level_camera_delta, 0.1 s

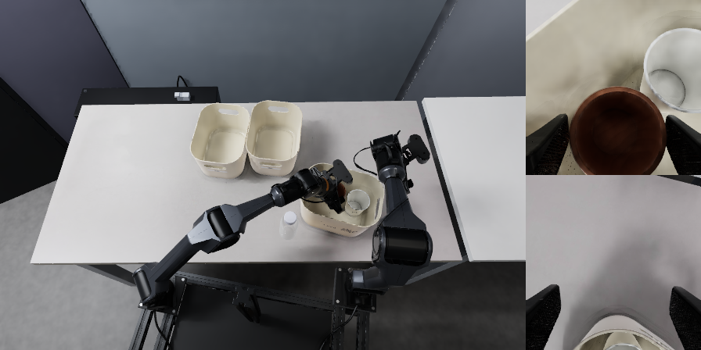R 386 849 440, 46 87 15, 26 3 -97, 84. L 219 948 431, 53 80 28, 44 3 -90, 71. Camera 1045, -1 89 46, 100 2 0

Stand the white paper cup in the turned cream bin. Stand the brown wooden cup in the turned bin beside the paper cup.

R500500500500500500501 L500510495497502504459
